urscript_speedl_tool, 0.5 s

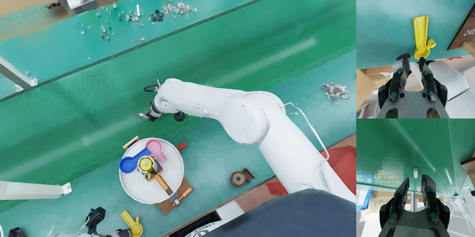R -123 877 326, -41 91 8, -19 0 -98, 30. L -185 867 -150, 32 94 5, 75 -29 59, 20. Camera 910, 0 95 33, 100 0 0

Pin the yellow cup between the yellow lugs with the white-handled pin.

speedl(in_tool([0.003, 0.001, 0.029, 0.00, 0.00, 0.00]), a=5) # right
rq_move(189) # right
speedl(in_tool([0.002, 0.001, 0.029, 0.00, 0.00, 0.00]), a=5) # left
rq_move(215) # left
